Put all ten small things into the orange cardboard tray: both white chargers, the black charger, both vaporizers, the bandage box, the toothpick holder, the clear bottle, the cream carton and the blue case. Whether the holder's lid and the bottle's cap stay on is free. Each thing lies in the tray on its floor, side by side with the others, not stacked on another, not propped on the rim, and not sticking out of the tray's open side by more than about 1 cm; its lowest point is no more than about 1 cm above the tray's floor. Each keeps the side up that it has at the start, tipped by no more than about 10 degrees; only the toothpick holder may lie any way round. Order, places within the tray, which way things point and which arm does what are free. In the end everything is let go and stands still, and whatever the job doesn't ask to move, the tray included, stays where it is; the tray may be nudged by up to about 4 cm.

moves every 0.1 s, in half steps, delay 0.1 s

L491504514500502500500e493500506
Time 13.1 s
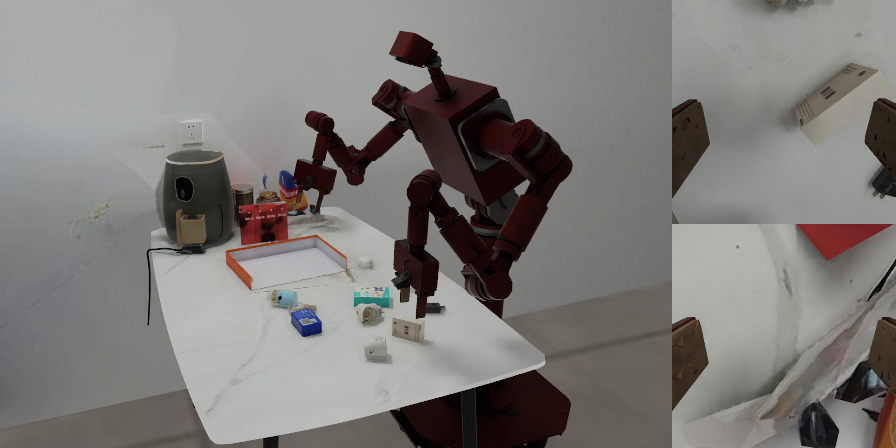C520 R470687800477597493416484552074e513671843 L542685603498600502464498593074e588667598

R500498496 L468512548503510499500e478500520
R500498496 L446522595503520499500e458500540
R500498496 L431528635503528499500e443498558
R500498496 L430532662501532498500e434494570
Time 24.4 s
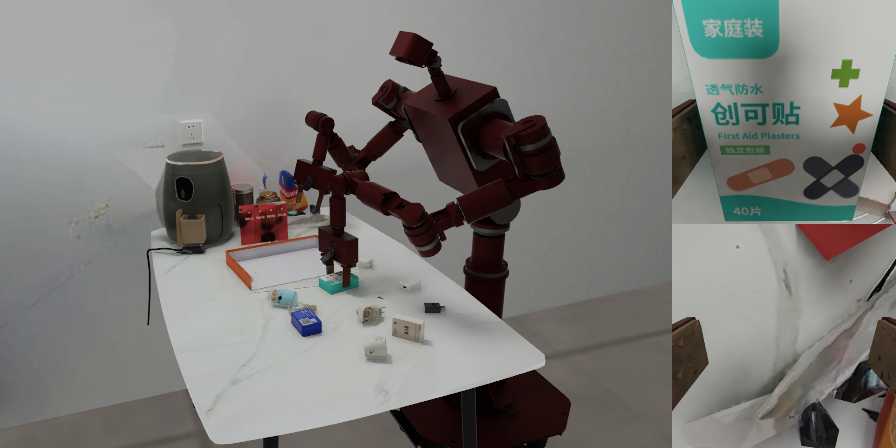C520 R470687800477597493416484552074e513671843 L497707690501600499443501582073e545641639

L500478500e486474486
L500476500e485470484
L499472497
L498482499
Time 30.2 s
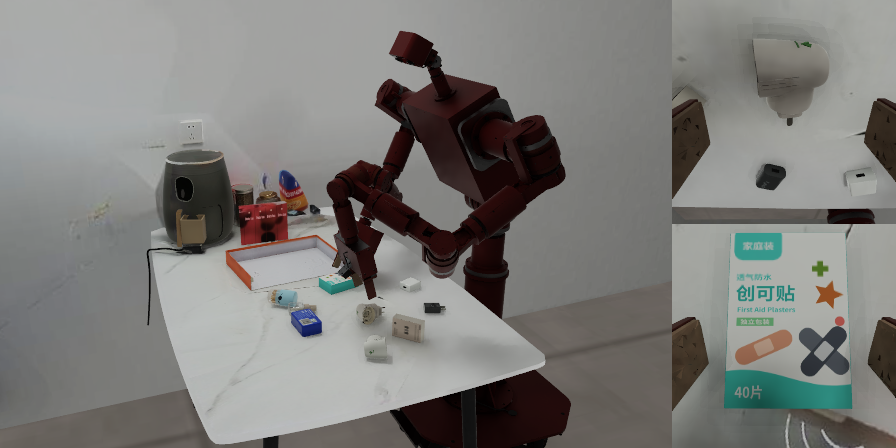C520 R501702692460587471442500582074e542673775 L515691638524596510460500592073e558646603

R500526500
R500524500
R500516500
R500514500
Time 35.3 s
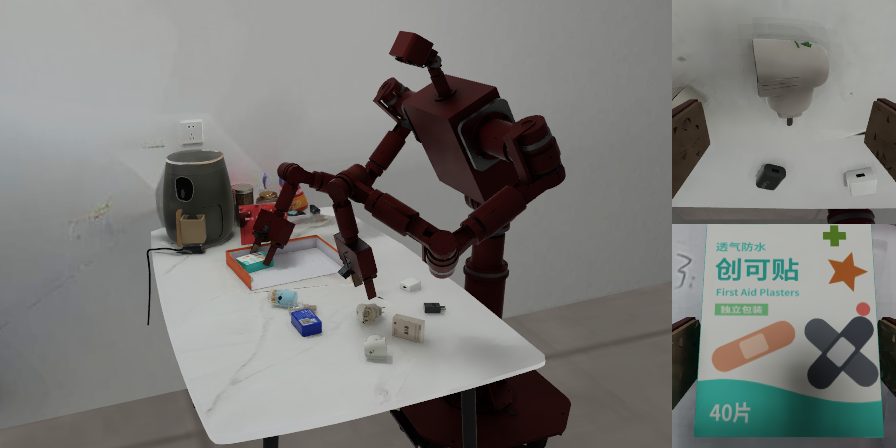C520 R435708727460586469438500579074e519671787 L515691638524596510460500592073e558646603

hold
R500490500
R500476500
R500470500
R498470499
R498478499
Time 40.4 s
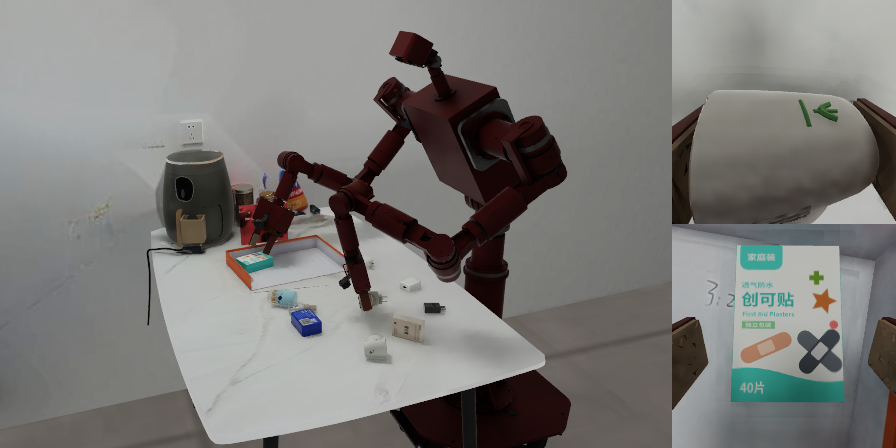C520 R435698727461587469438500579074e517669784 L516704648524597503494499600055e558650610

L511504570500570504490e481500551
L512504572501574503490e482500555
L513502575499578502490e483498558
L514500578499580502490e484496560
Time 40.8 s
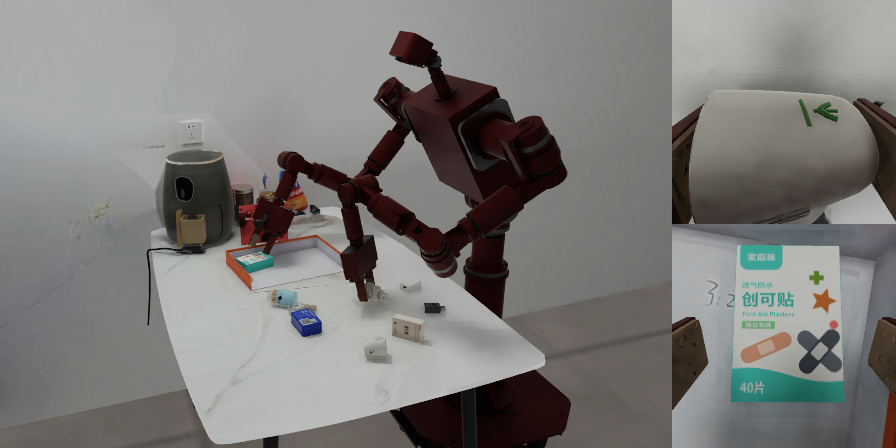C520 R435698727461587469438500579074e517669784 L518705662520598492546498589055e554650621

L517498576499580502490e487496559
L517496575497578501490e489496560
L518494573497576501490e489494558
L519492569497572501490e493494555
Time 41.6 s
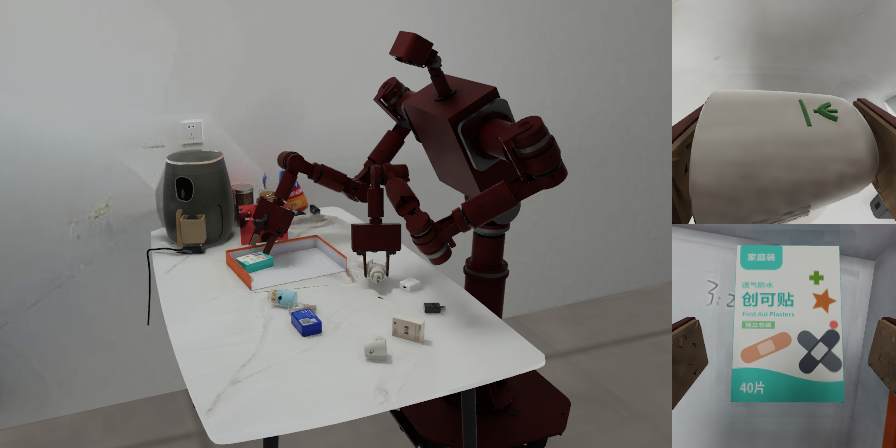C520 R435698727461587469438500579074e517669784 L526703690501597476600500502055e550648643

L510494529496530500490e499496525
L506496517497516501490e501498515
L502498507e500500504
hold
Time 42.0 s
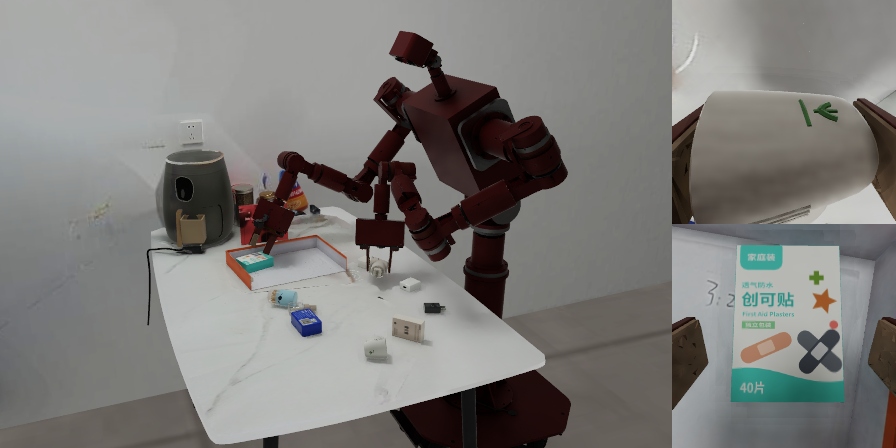C520 R435698727461587469438500579074e517669784 L527702695496597474599500484055e550647648

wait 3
L500512500
L500524500
L500530500
L501526498
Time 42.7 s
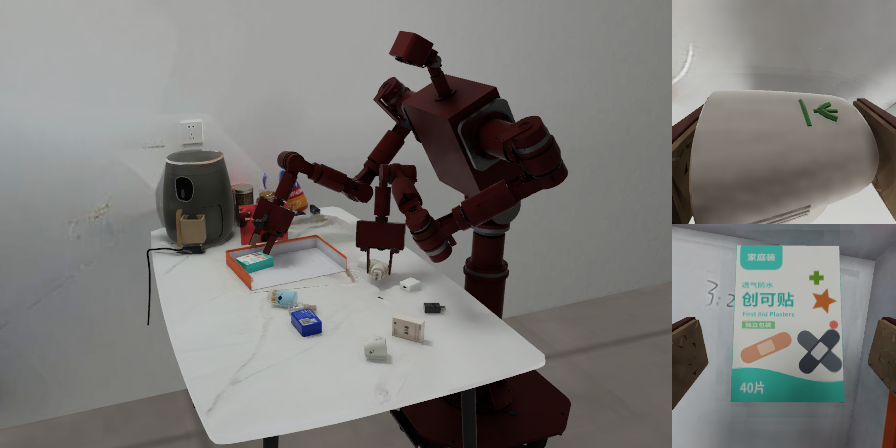C520 R435698727461587469438500579074e517669784 L528705696496597475599500483055e551648648

L501518498e495494492
L500514500e492490493
L498510499
L500508500
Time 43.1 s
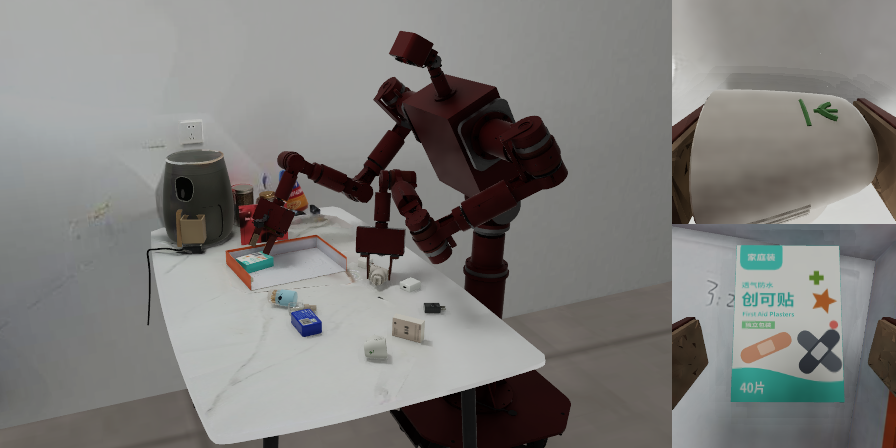C520 R435698727461587469438500579074e517669784 L528709696495597475598500482055e550648647

L500504500500500500514
L500500500500500500512
hold
hold
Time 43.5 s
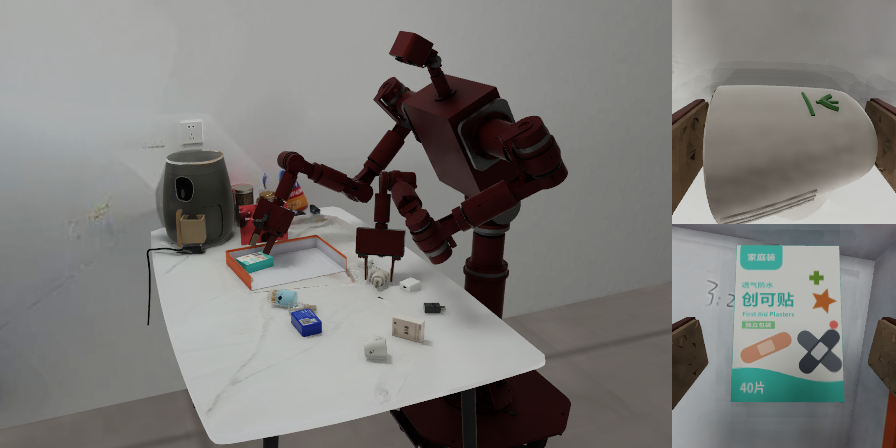C520 R435698727461587469438500579074e517669784 L527710696496597474598500482067e550648647

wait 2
L500488500
L500476500
L500472500
L500472500
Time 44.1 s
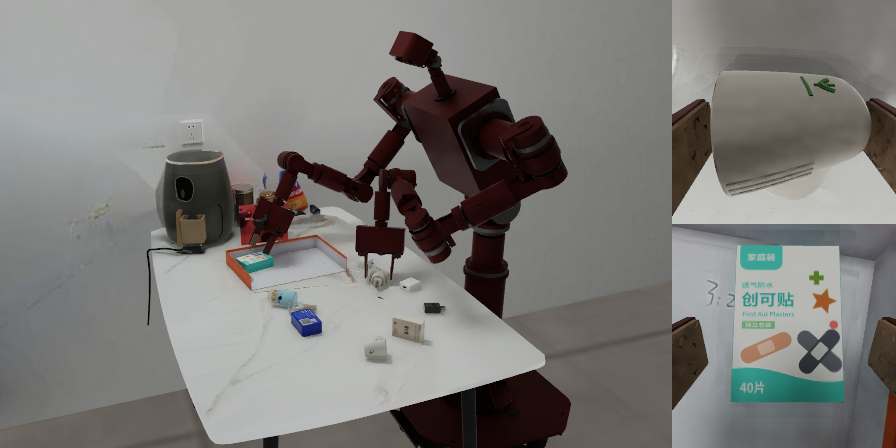C520 R435698727461587469438500579074e517669784 L527707695496596474598500483067e550647646

L500480500e485478494
L499480502e483476494
L498474499
L498470499
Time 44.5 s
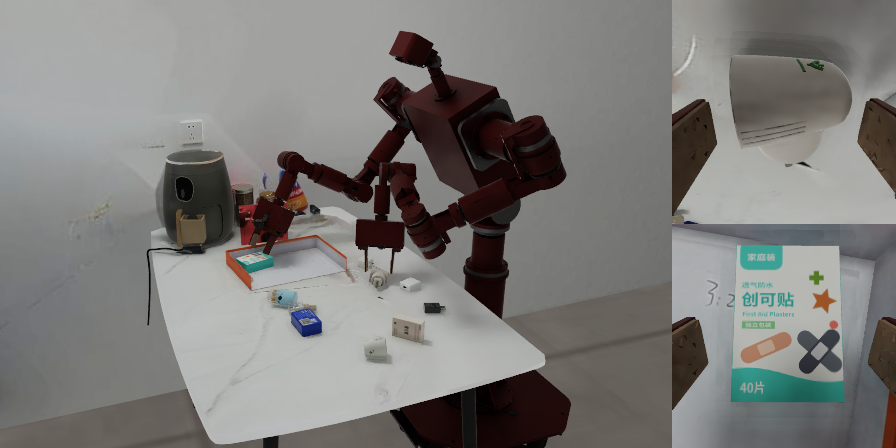C520 R435698727461587469438500579074e517669784 L527702695496596474599500483067e547643646

L500470500
L500480500
L500480500500500500491
L500474500500500500491e484474496
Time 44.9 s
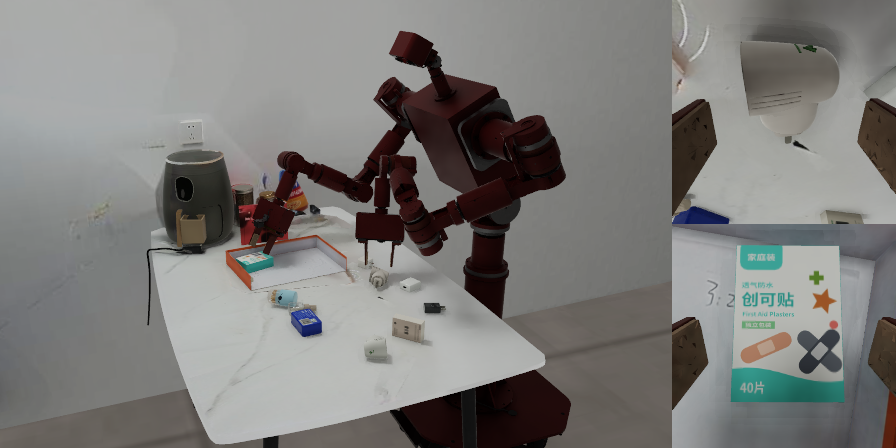C520 R435698727461587469438500579074e517669784 L527697695496596474599500483064e546641646

L499472502e482470496
L497482501
L500494500
hold
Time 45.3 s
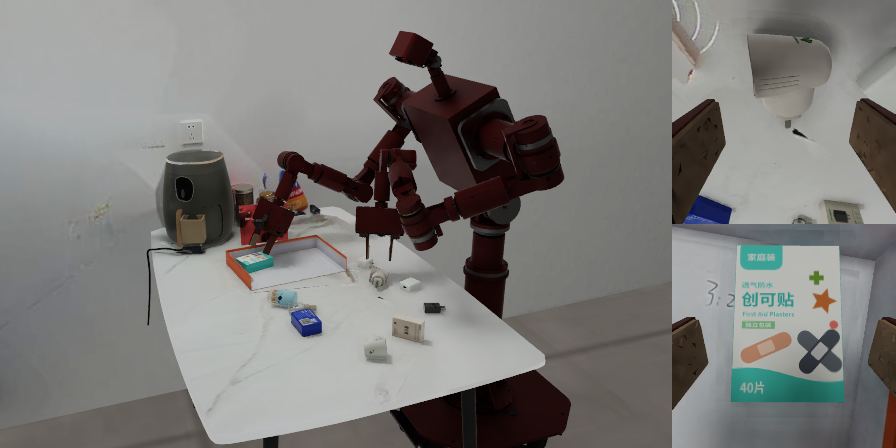C520 R435698727461587469438500579074e517669784 L527693695496596474598500483058e544637646

hold
hold
L491502507506494502500e501504496
L465506521523476508500e506516483
L427508535539454516500e514530469
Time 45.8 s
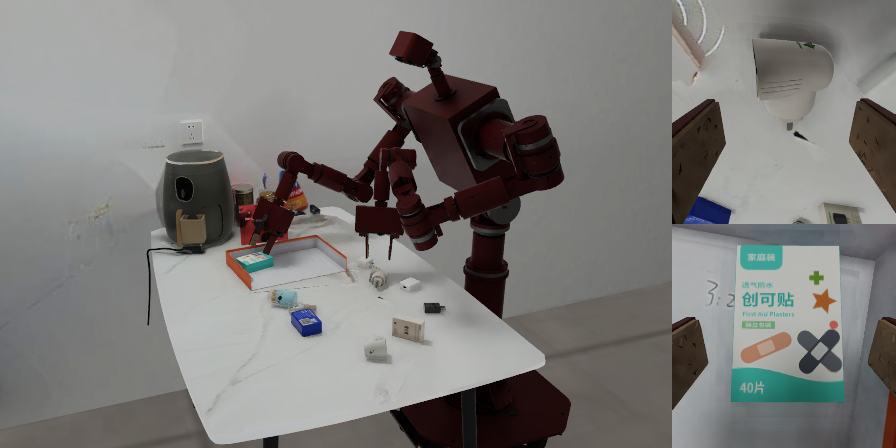C520 R435698727461587469438500579074e517669784 L526693697495597478599502487058e544638645

L388504531551434523500e521542459
L353500512560420528500e531552450
L327494473561410531500e540558444
L319492425559406530500e546558444
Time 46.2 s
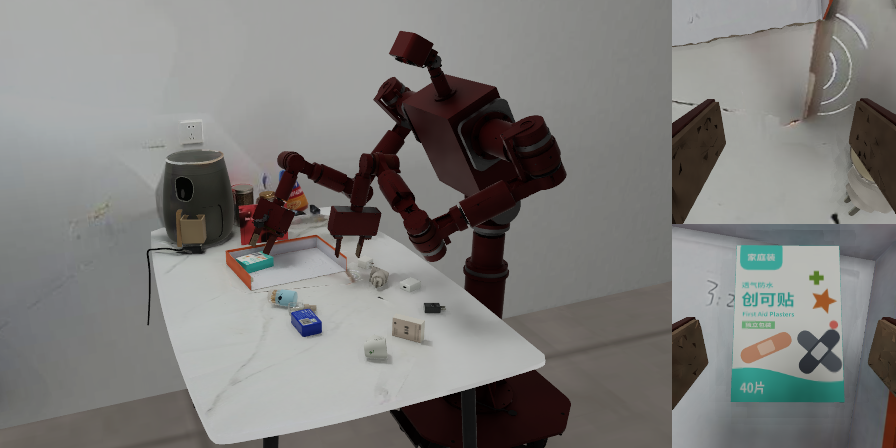C520 R435698727461587469438500579074e517669784 L499693701479597511590515542058e549647636

L328494382551410529500e551556448
L353500350541418528500e551550455
L388504346532430524500e549542460
L425506368520448520500e539532470
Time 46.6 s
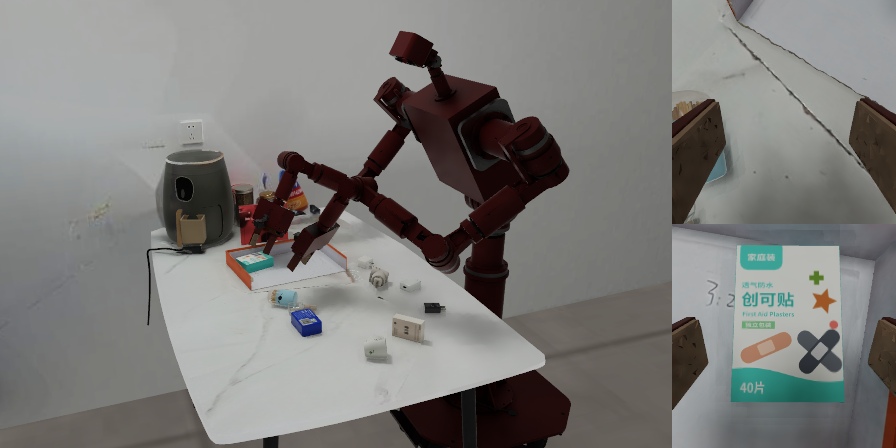C520 R435698727461587469438500579074e517669784 L465691677447582520543505590058e559657626

L462506418510470512500e525520484
L488504468505490504500e511508493
L498502495
hold
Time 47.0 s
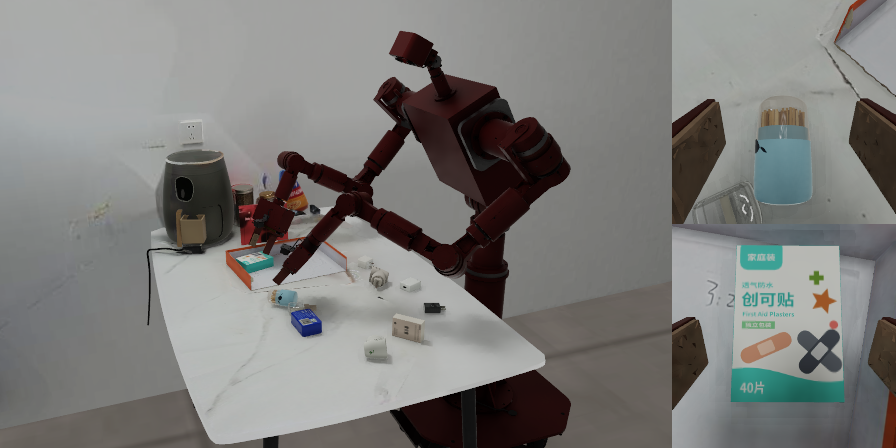C520 R435698727461587469438500579074e517669784 L457692662438577515524500597058e564661623

hold
hold
R517500487501496498500e505502498
R571502452501484496500e521506489
R637500412505468493500e542510479
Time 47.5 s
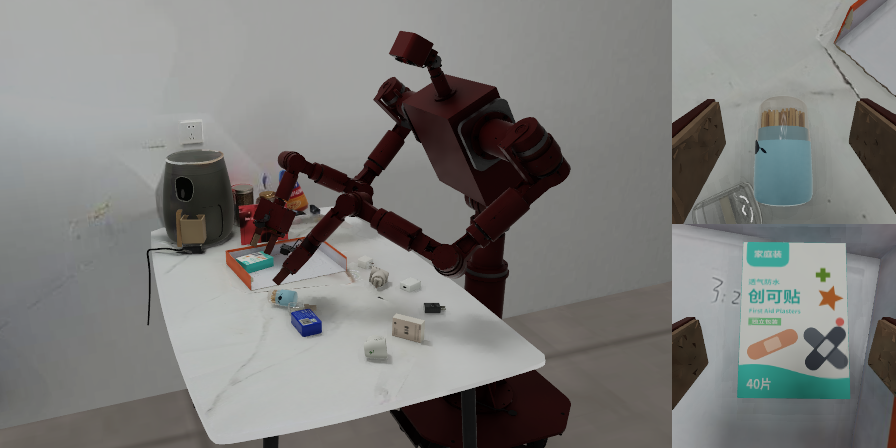C520 R438698725462587469436500577074e518669783 L457692662438577516524500597058e564661623

R698498390510456491500e556510469
R739492388512448491500e566510467
R760488406512444491500e569508468
R756484434511444493500e568506472
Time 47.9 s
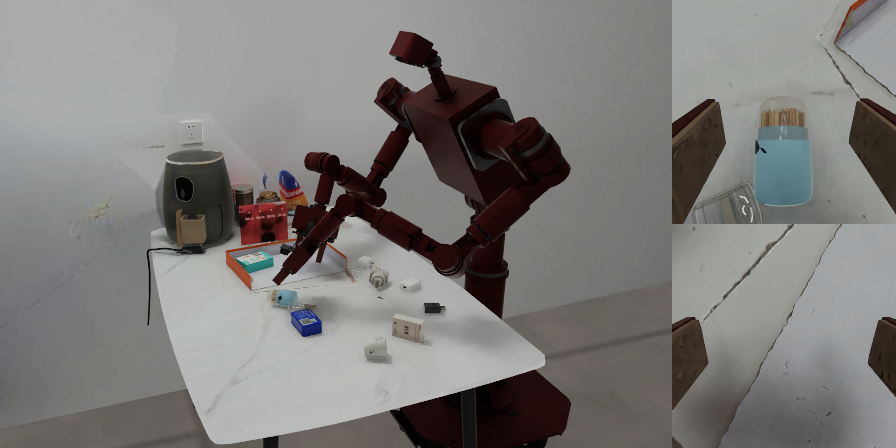C520 R481696703478591465414499551074e529671777 L457692662438577516524500597058e564661623

R727480462510450495500e560502475
R677484482507462498500e547500481
R606488494504476500500e529500490
R540496500503490499500e513498494
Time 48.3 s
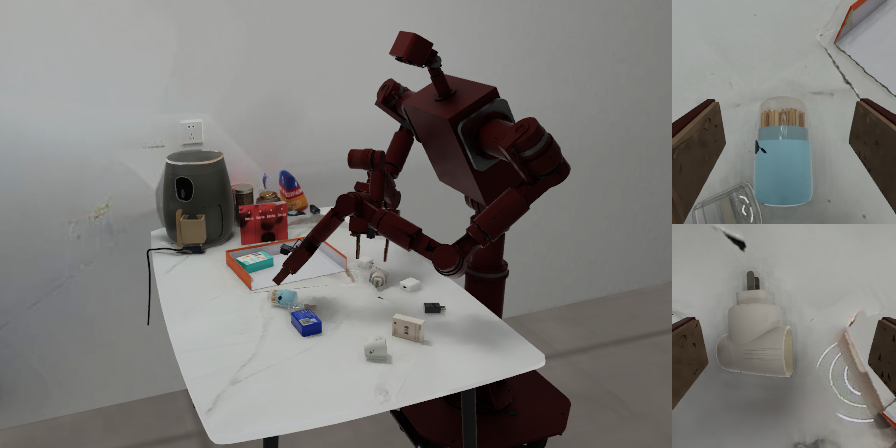C520 R524693695492594466402500521074e540671773 L457692662438577516524500597058e564661623

R508500501
hold
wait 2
R502512501
R504524501500502500500
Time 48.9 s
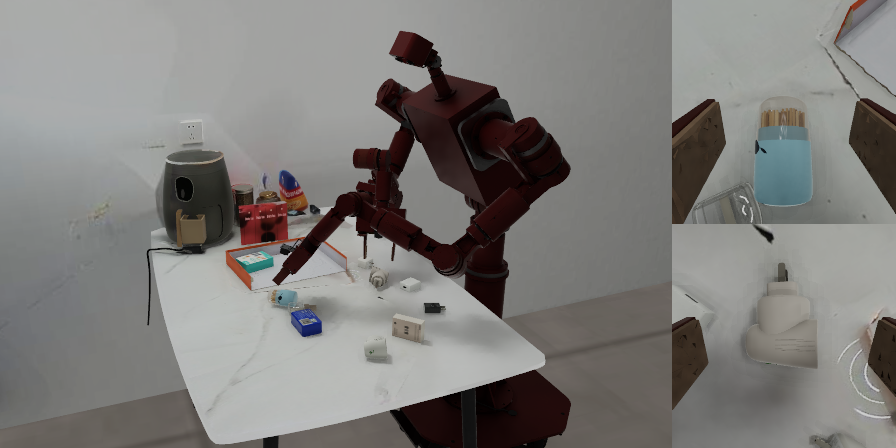C520 R527693695494594467402500519074e542672772 L457692662438577516524500597058e564661623

R504528501499504502500
R503520503
R501520503
R500526500
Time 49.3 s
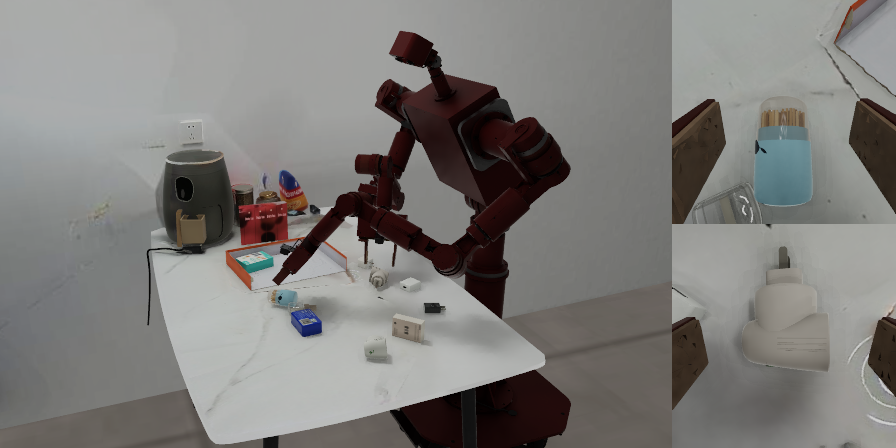C520 R528698695492594466402499520074e544674776 L457692662438577516524500597058e564661623

R502528501
R502528501
R500528500
R500526500
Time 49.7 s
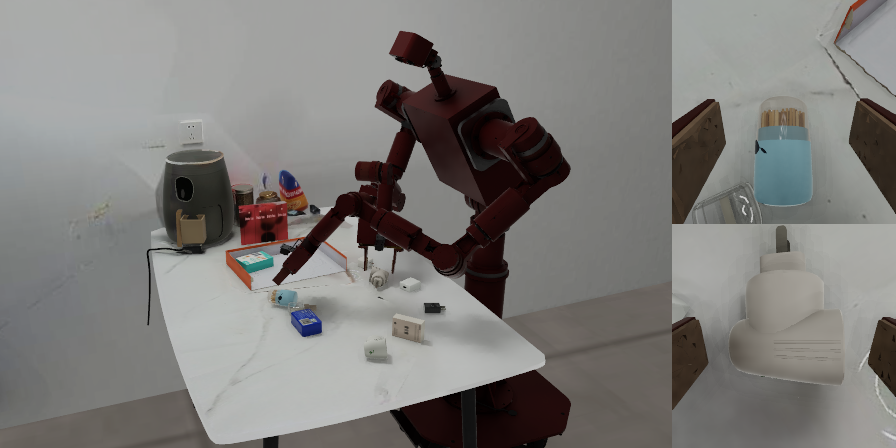C520 R528704696492594467402499521074e545675778 L457692662438577516524500597058e564661623

R500524500
R500522500e491506512
R500514500e489502507
R500512500
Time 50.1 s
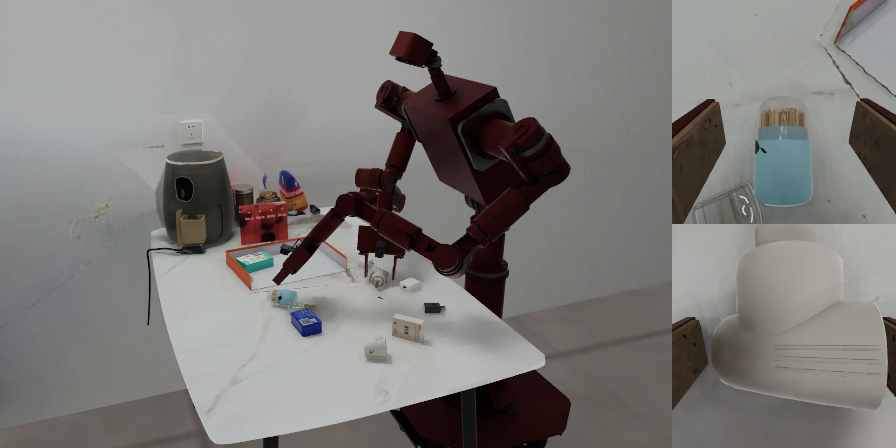C520 R528709696493594467402500521074e545676780 L457692662438577516524500597058e564661623

R500514500
R500512500
R500504500500500500470
R500500500500500500470
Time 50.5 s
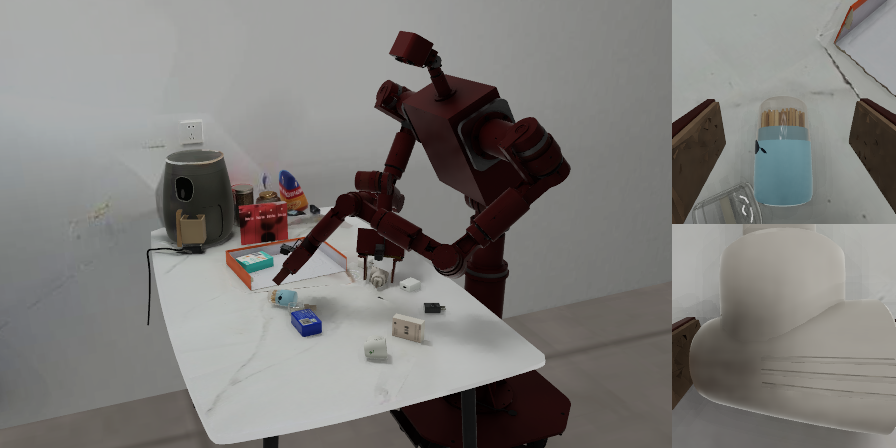C520 R527710696492594467402499521065e544677781 L457692662438577516524500597058e564661623

R500500500500500500489
R500500500501500498489
R500500500500500500489
R500488500
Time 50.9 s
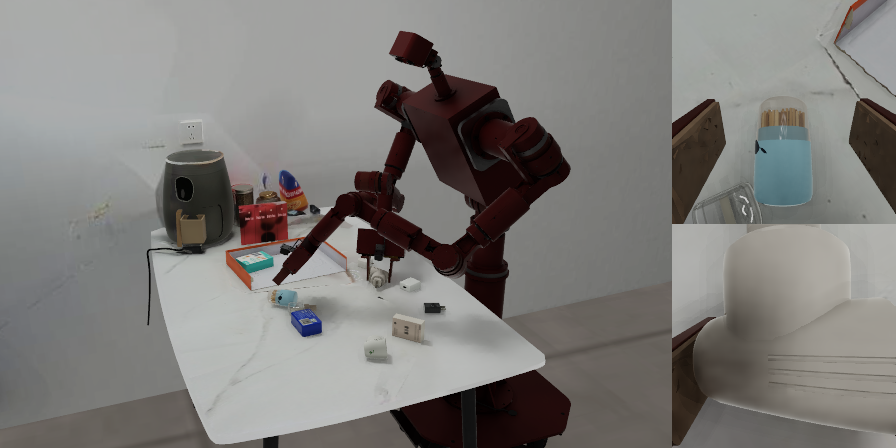C520 R528711695492594467402499521056e544677781 L457692662438577516524500597058e564661623

R500476500
R500472500
R500472500
R500472500
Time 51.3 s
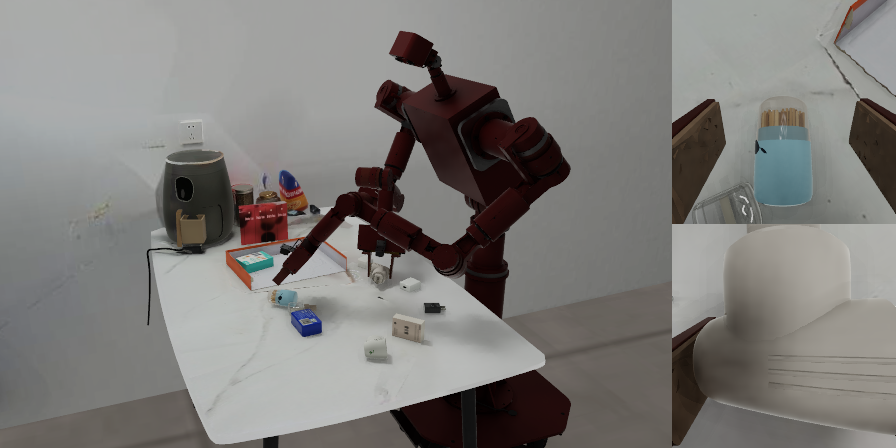C520 R528707696493594467402499520056e544676780 L457692662438577516524500597058e564661623

R501482498
R501494498
hold
hold
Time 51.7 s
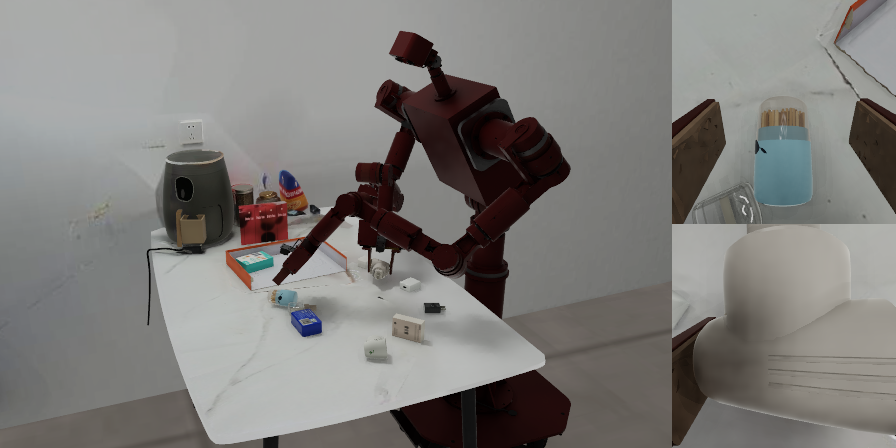C520 R528704696493594467402499520056e543675779 L457692662438577516524500597058e564661623

hold
R481502506503510499490e494500500
R431508526505532498490e479500505
R371512551504558500490e460500515
R322514579506580500490e442500524
R298508605504596500490e431496526
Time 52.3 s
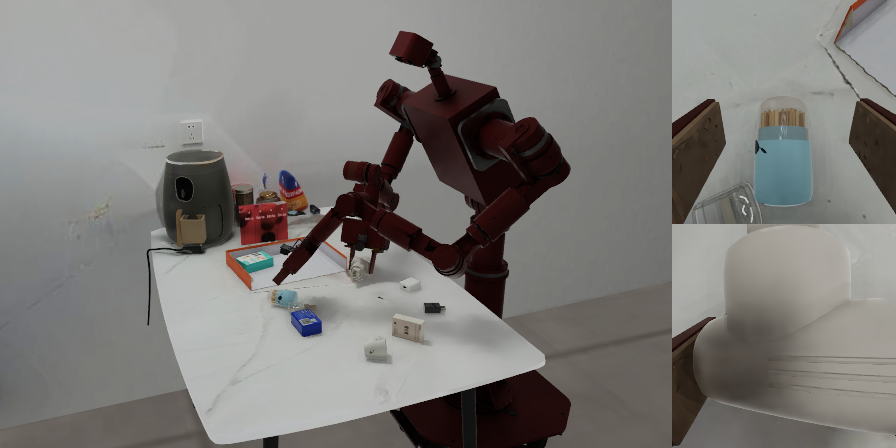C520 R509705703484595473413500550056e537675780 L457692662438577516524500597058e564661623

R294496625501602503490e428492529
R309486632500598504490e430490530
R339482626498588506490e437486526
R380480605496568505490e453490523
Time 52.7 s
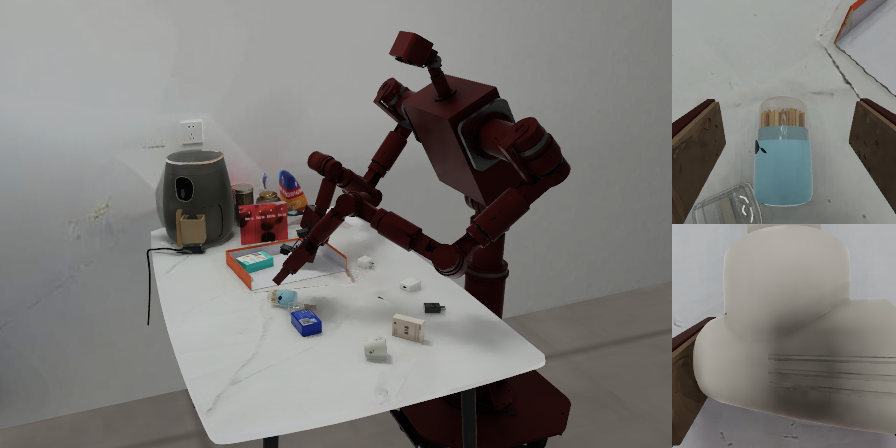C520 R468704729469595492470498595056e524673786 L457692662438577516524500597058e564661623

R430486568497540503490e471492515
R474494525499516502490e489498507
R496500505
hold
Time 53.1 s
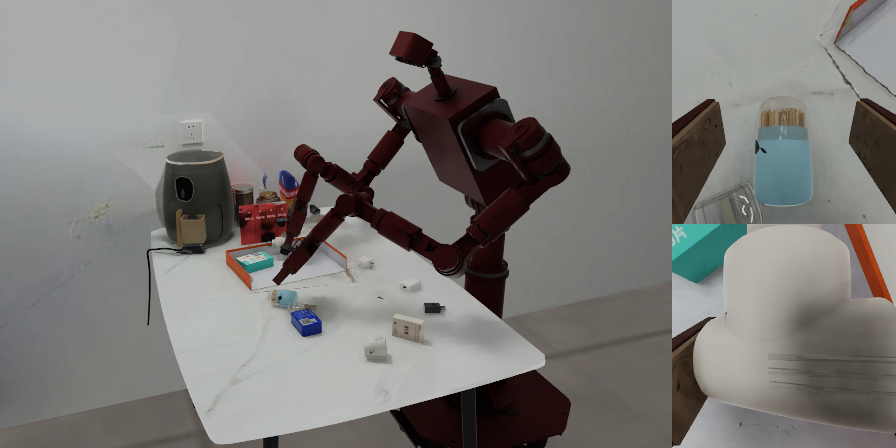C520 R455702741466594499496499600056e518672789 L457692662438577516524500597058e564661623

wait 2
R500512500
R500524500498498499490
R499526497
R500524500e526508493
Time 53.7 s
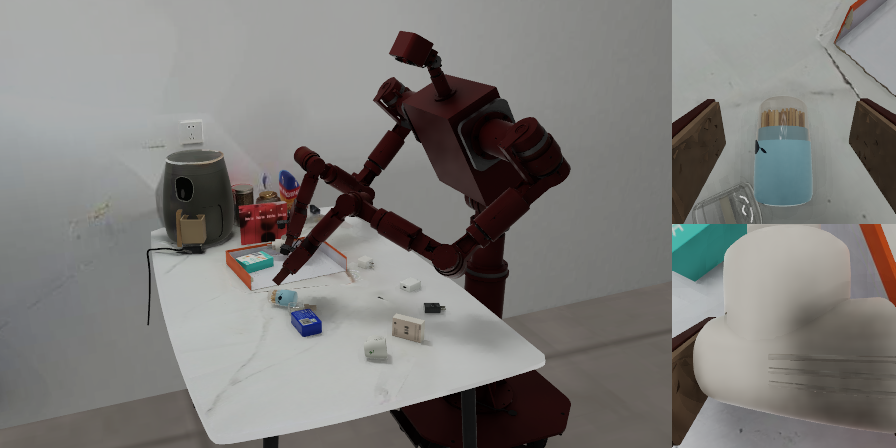C520 R455704741466594498495500600056e519673789 L457692662438577516524500597058e564661623

R500518500e526506488
R503514499
R503510499
R500508500
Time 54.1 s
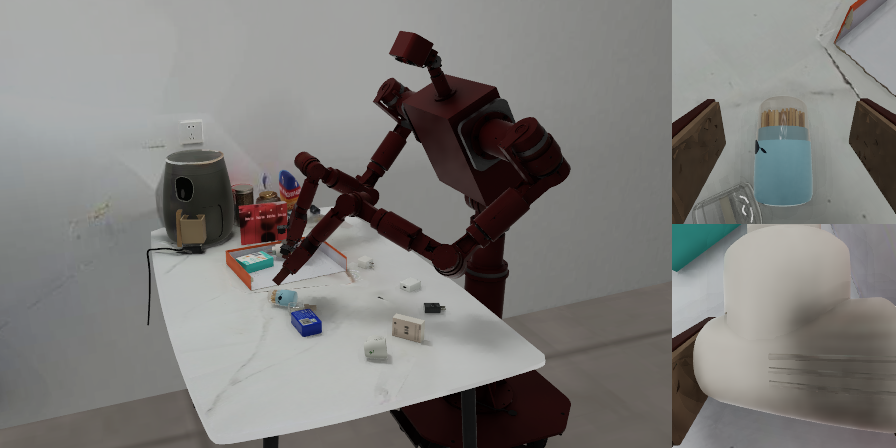C520 R455708741466594498495500600056e522674788 L457692662438577516524500597058e564661623

R500504500500500500514
R500502500500500500511e509500493
Re509500493
hold
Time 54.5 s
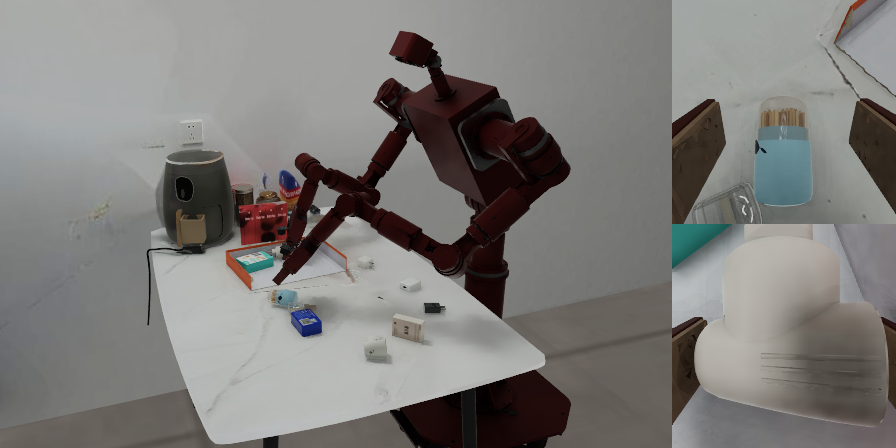C520 R455709741466594498495500600067e523674788 L457692662438577516524500597058e564661623

hold
hold
R500488500
R500476500
R500470500
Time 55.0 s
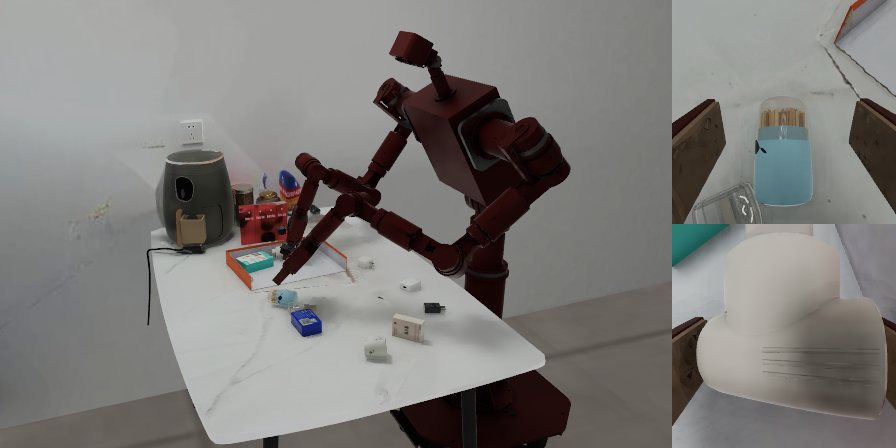C520 R455708741466594498495500600067e523674787 L457692662438577516524500597058e564661623

R500470500
R500480500
R500480500
R498474499e502492482
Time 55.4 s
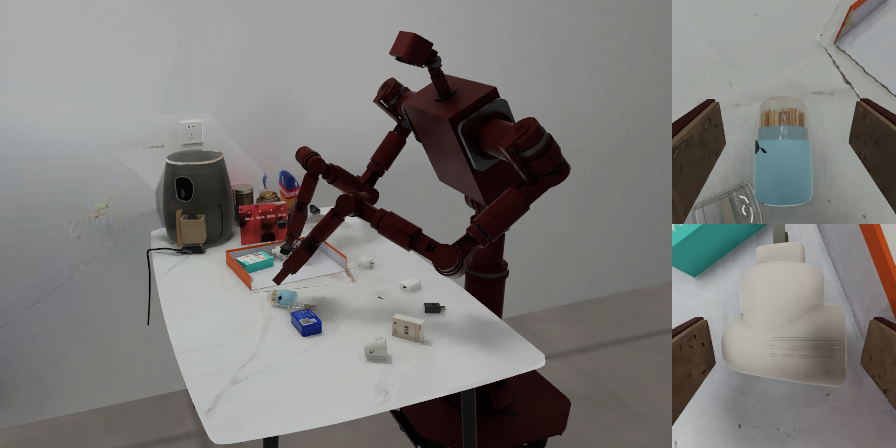C520 R455703741466594498495500600067e522672786 L457692662438577516524500597058e564661623

R498470499e501490479
R501472498
R500480500
R500480500500500500490
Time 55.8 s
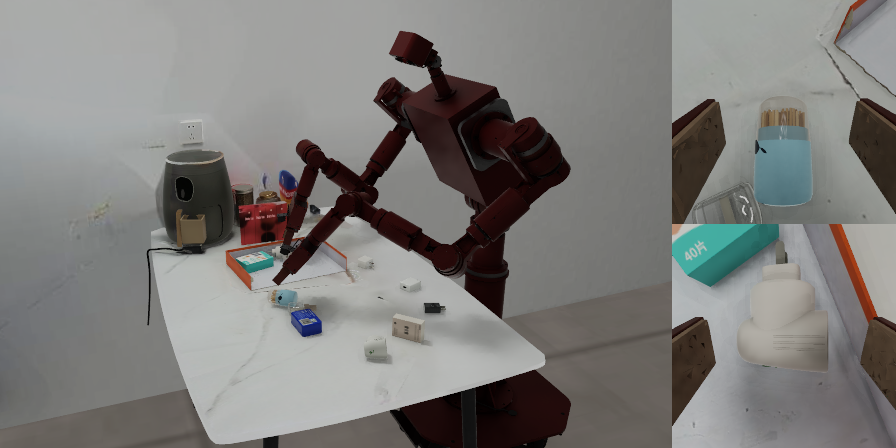C520 R455697741466594498495500600067e521671783 L457692662438577516524500597058e564661623

R500474500500500500490
R500470500
R500482500
R498494499
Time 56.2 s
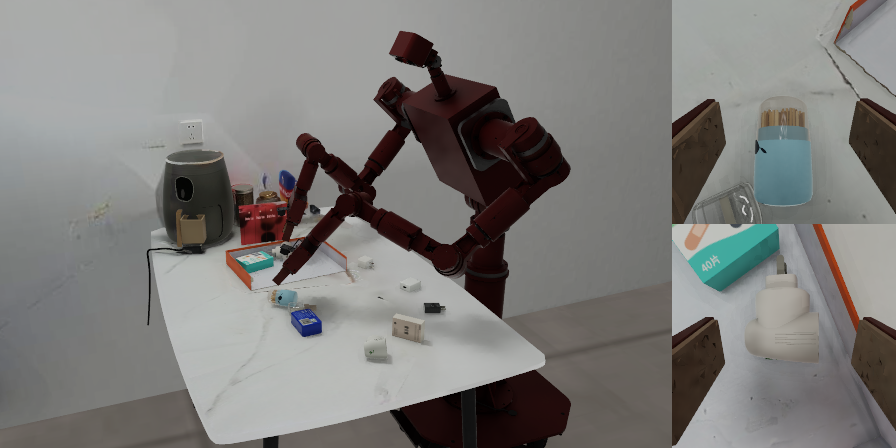C520 R455692741466594498495500600058e519669782 L457692662438577516524500597058e564661623

R500500500
Re509500493
Re509500493
hold
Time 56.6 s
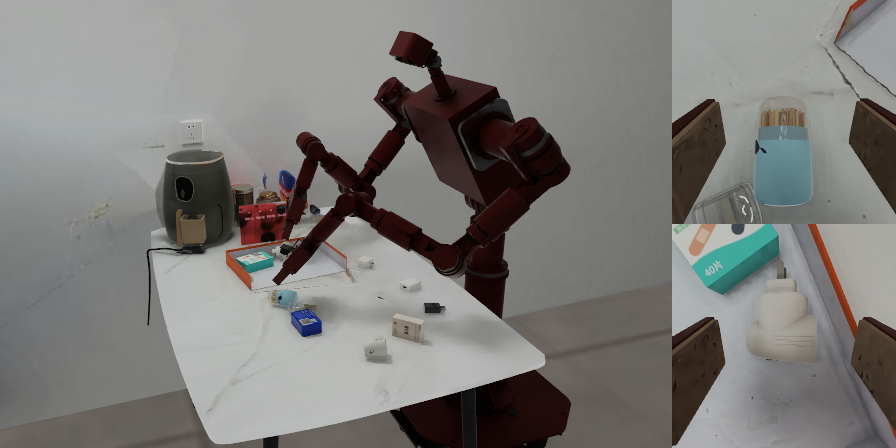C520 R455692741466594498495500600058e519668781 L457692662438577516524500597058e564661623

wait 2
R503502497e503500497
R515504493497504497500e505502498
R531506486496510494500e510502495
R546508480495516492500e515504493
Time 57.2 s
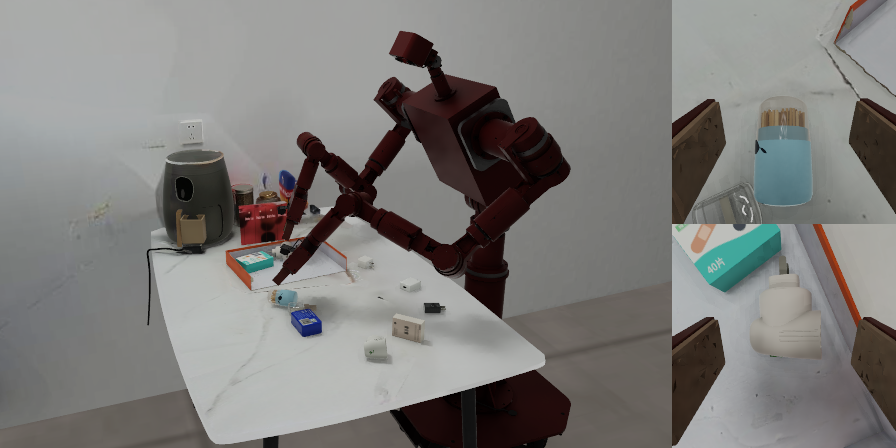C520 R456692740467594498498501600058e520669780 L457692662438577516524500597058e564661623

R560512477491520490500e522506493
R571512475491522488500e525508494
R580512474493524485500e527506491
R587512472493526485500e529506491
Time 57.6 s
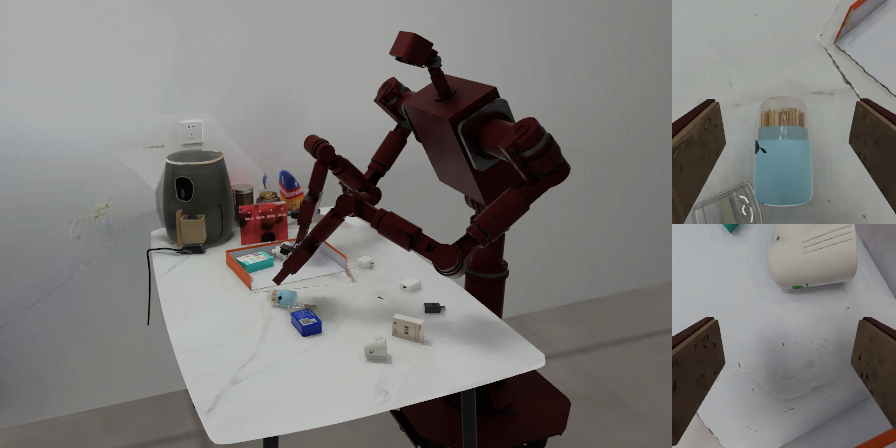C520 R470694735474597497515507599058e524670779 L457692662438577516524500597058e564661623

R593510474493530485500e531508492
R596508478494530483500e531506492
R594506481495530483500e533506491
R593504485499528485500e533504491
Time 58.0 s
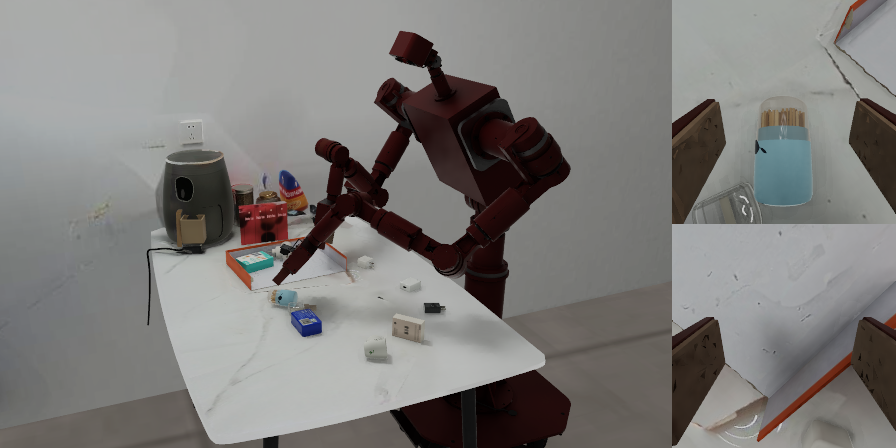C520 R489696730485599497538509592058e530671777 L457692662438577516524500597058e564661623

R590502488500528487500e531504492
R582500492500526487500e528504493
R574500495500522487500e525502494
R565498496502520490500e523502496
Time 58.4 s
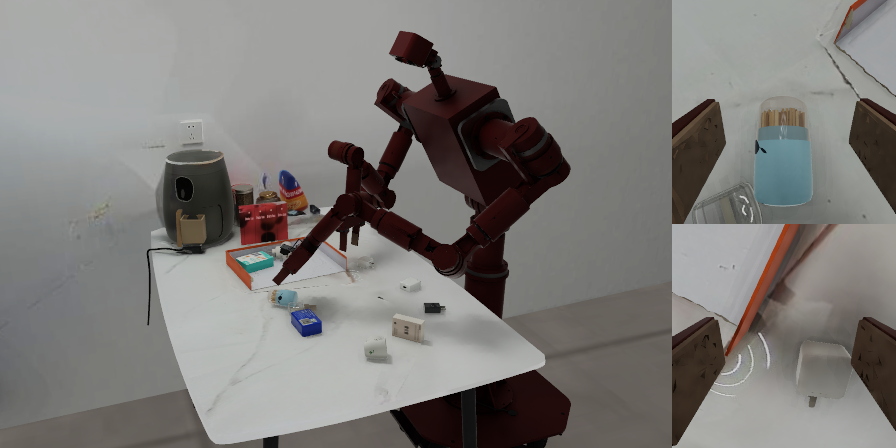C520 R507697728495600499557504582058e536672775 L457692662438577516524500597058e564661623

R552498498503516492500e518502496
R539498499502512494500e514500497
R522498499501508498500e509500499
R509498499e504500500
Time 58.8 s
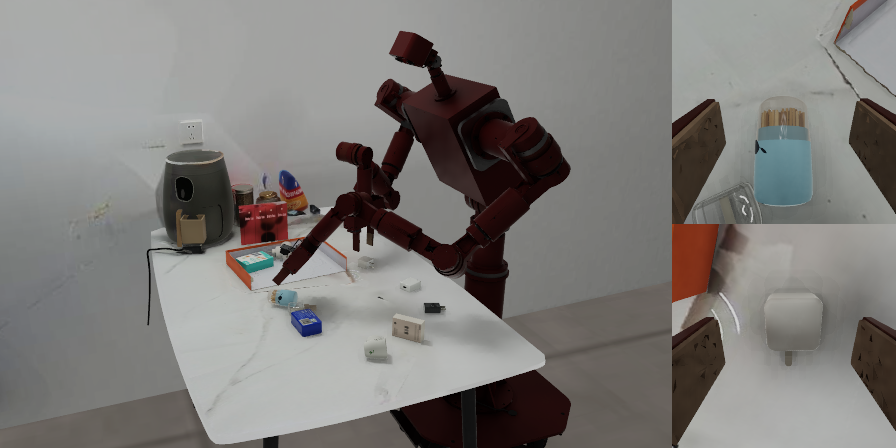C520 R517697728499600500567500575058e539672775 L457692662438577516524500597058e564661623

hold
hold
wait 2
R500512500
R502524501
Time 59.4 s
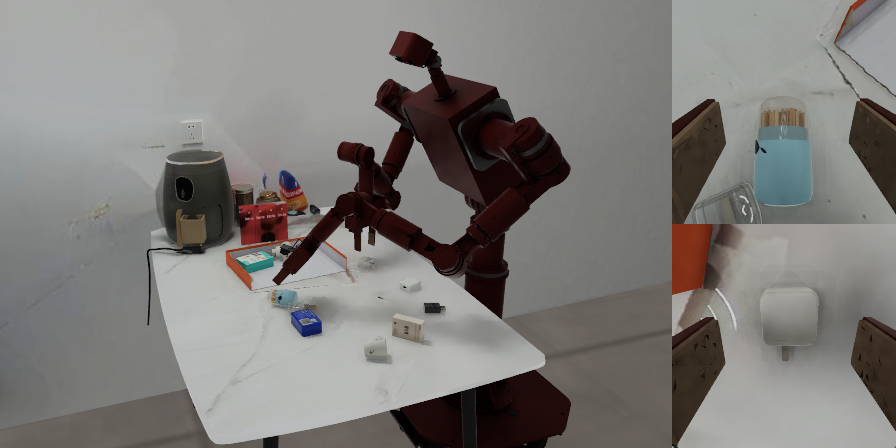C520 R518697727499600500567500574058e540672775 L457692662438577516524500597058e564661623

R504528500499498497500
R503528499
R503528499
R502524501
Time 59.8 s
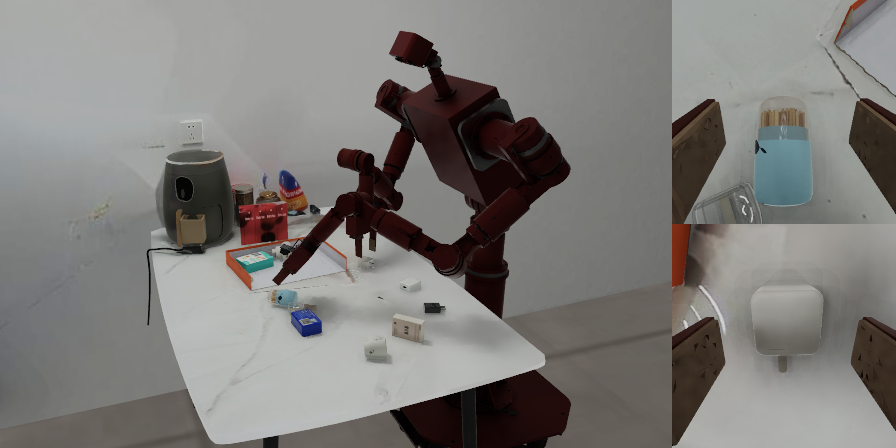C520 R519703727501600500566500575058e542674778 L457692662438577516524500597058e564661623

R502526501
R500528500e495510519
R500528500e492510521
R499516502
